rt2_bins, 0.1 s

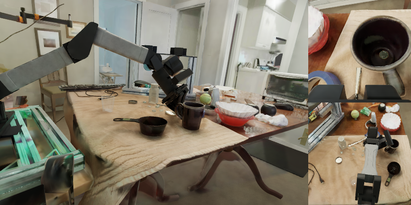R 615 -115 21, 45 -55 -70, -89 -33 -31, 5. Camera 204 -655 232, 45 86 -25, 89 -45 8

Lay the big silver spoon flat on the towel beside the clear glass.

0 126 131 137 128 126 128 255
